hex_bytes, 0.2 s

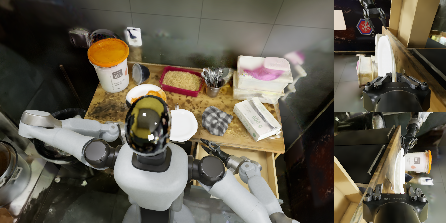R 186 1116 605, -66 28 70, -19 -96 20, 54. L -29 1125 706, 94 26 24, -25 97 -7, 12. Camera 1205, 0 81 59, 100 0 0

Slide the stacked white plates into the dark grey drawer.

7FC8198247F981A7F975F81F7F982B801808800FFF
